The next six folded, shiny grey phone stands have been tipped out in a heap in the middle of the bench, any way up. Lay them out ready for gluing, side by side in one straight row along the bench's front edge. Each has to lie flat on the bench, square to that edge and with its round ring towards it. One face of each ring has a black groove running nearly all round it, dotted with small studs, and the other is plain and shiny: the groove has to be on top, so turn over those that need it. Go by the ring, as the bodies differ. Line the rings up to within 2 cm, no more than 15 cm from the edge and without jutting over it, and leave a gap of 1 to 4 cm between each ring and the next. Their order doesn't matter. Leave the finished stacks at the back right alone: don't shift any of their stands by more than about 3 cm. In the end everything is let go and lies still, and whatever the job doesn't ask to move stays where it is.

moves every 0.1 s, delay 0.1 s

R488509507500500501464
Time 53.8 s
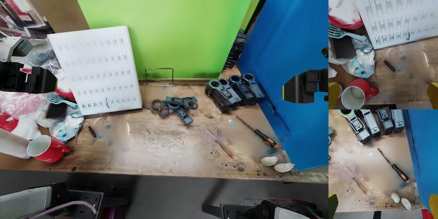C557 R585564304503589546600501491094 L408567314502590544600501493094

R476518513500500502464
R460530522499500504483
R451535525499502505500
R446538528499504506500
R446542529497505507500
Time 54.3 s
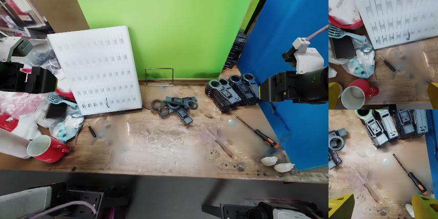C557 R571573313497588547600505498059 L408567314502590544600501493094

R446544529496506508500
R446544529496506508500
R446544529497505508500
R446544529497505508500
R446547528496504508500
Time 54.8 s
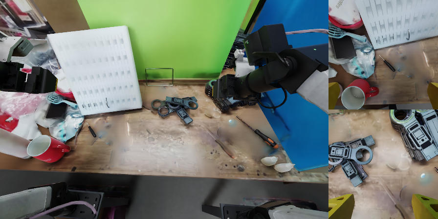C557 R546590328487588546599515498059 L408567314502590544600501493094

R447548528496504508500
R456552525496503507500
R464553522496503506500
R482546512494503503500
R496540504492503501500
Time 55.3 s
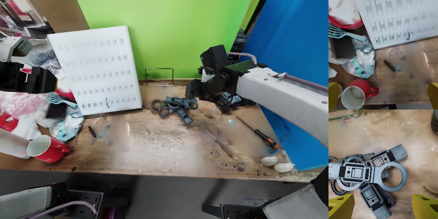C557 R529607341481587545597523496059 L408567314502590544600501493094

R501524500494502501500
R499512501
R498505500
R498504500
R498504501
R499504501
R499504501
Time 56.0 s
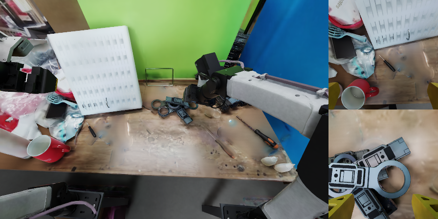C557 R528617341482590540597523492059 L408567314502590544600501493094

R500503500
hold
hold
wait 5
R496497503500488498500
R491493505499477497500
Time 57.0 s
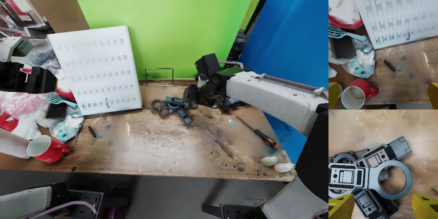C557 R527618341481590539597524492059 L408567314502590544600501493094

R486487509501459497500
R480477514505445500500
R478472515510437504500
R476473513514432507500
R475475510518431511500
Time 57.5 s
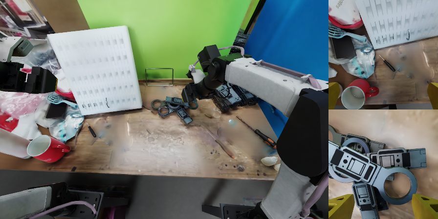C557 R525617343470593523592522532059 L408567314502590544600501493094

R474476509521431514500
R471481508523438516500
R467486508523446517500
R467494503516461514500
R468500500510474510500
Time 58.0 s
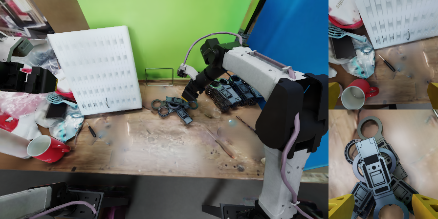C557 R517614346445583505537519591059 L408567314502590544600501493094

R477498498506485506500
R482493497504490504500
R487488498504494504500
R490487500503495503500
R491489498502496503500
